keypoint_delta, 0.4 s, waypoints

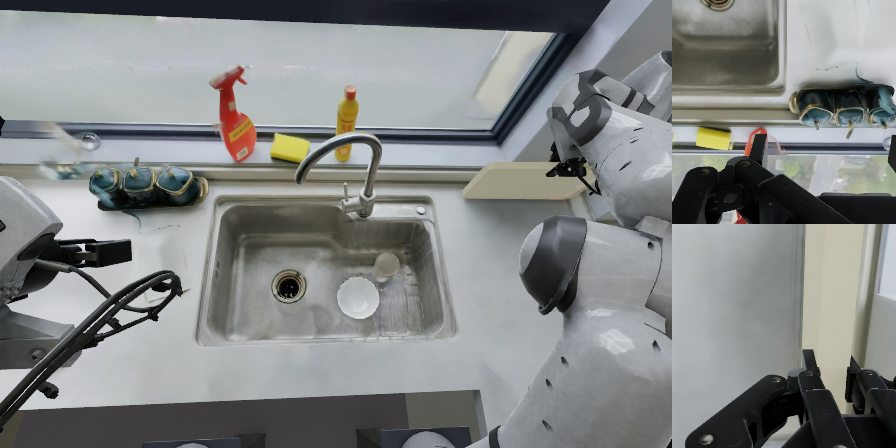R 609 691 529, 1 100 8, -3 -8 100, 22. L -312 469 188, -1 88 48, -100 0 -3, 89. Camera 867, 6 89 45, 100 -7 0

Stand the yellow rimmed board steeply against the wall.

R501505502496499521497502478 L500500500496500500505500500
